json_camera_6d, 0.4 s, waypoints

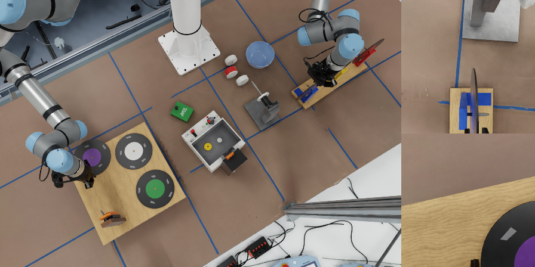R -482 193 1307, 2 29 96, -30 -91 28, 0. L 532 -235 1329, 0 26 97, -57 -79 22, 17. Camera 1445, 0 -26 -97
{"right": {"position": [-0.482, 0.193, 1.307], "rotation": [-0.954, 0.291, -0.070, -0.298, -0.913, 0.277], "gripper": 0.000}, "left": {"position": [0.532, -0.235, 1.329], "rotation": [-0.823, 0.549, -0.146, -0.568, -0.794, 0.216], "gripper": 0.017}}

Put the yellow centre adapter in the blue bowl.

{"right": {"position": [-0.482, 0.193, 1.307], "rotation": [-0.954, 0.292, -0.070, -0.300, -0.913, 0.277], "gripper": 0.000}, "left": {"position": [0.369, -0.180, 1.277], "rotation": [-0.535, 0.811, -0.237, -0.845, -0.510, 0.162], "gripper": 0.018}}
